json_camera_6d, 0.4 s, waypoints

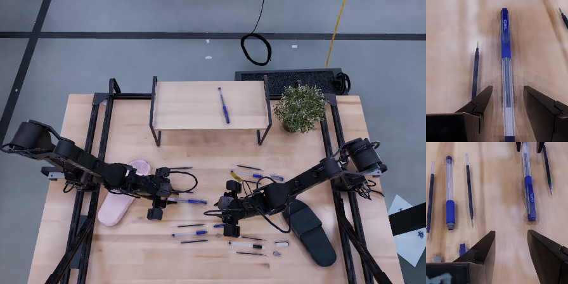R 13 229 994, -71 23 66, 8 -91 40, 25. L -133 197 1032, 67 37 65, -11 91 -40, 23. Camera 1051, 1 -41 -91
{"right": {"position": [0.013, 0.229, 0.994], "rotation": [-0.699, -0.335, -0.632, 0.076, -0.914, 0.400], "gripper": 0.025}, "left": {"position": [-0.133, 0.197, 1.032], "rotation": [0.735, -0.203, -0.647, -0.105, 0.908, -0.404], "gripper": 0.023}}

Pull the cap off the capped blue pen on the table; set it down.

{"right": {"position": [0.010, 0.221, 0.998], "rotation": [-0.699, -0.339, -0.629, 0.084, -0.913, 0.399], "gripper": 0.026}, "left": {"position": [-0.128, 0.205, 1.046], "rotation": [0.733, -0.211, -0.647, -0.097, 0.909, -0.406], "gripper": 0.024}}
